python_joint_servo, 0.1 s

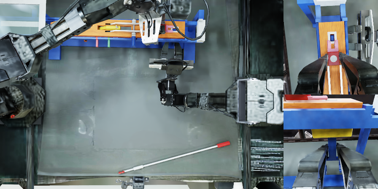R joints -2 30 28 -88 91 148, 221 -119 113, 100 -6 0, -6 -100 1, 13. L joints 28 32 -40 -15 72 30, 227 -78 207, -4 -48 -88, -100 4 2, 20. Camera 10 -13 839, 2 0 -100, 0 -100 0
right.servo_j([-0.028, 0.531, 0.482, -1.533, 1.590, 2.580])
right.gripper.move(0.013)
left.servo_j([0.482, 0.558, -0.698, -0.268, 1.253, 0.525])
left.gripper.move(0.020)

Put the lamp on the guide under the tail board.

right.servo_j([-0.028, 0.511, 0.485, -1.535, 1.592, 2.564])
right.gripper.move(0.000)
left.servo_j([0.481, 0.558, -0.690, -0.267, 1.241, 0.524])
left.gripper.move(0.000)
